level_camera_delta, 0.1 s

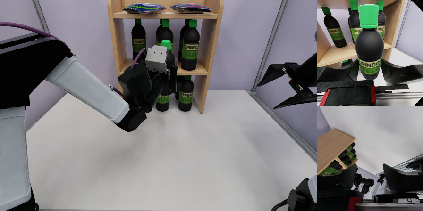R 357 240 441, -21 90 37, 21 41 -89, 87. L 26 216 547, 34 -27 90, 94 3 -35, 66. Camera 459, 0 54 84, 100 -1 0

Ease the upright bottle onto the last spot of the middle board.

R500500500 L458486509500485500459
